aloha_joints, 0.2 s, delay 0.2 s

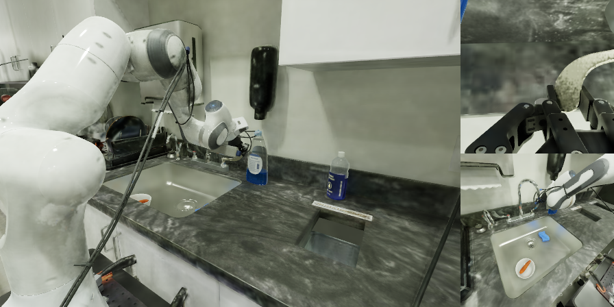R joints 13 41 -3 -100 14 186 -4, 819 113 96, 70 7 -71, -2 100 7, 30. Camera -100 -441 395, 80 54 -27, 56 -83 0
[0.225, 0.713, -0.058, -1.741, 0.244, 3.247, -0.062, 0.34]

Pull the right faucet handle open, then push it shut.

[0.181, 0.768, -0.012, -1.660, 0.170, 3.238, -0.159, 0.00]
